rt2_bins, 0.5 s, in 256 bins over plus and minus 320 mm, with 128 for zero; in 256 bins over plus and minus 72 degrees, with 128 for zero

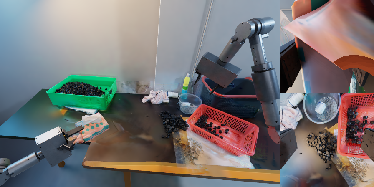R 652 -321 266, 38 3 -92, -63 -72 -29, 78. L 497 260 118, 68 -73 -1, -1 1 -100, 45. Base. Camera 80 0 606, 83 0 -55, 0 -100 0

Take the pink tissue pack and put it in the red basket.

0 128 128 128 128 128 128 0 132 124 131 126 129 128 127 128 128 128
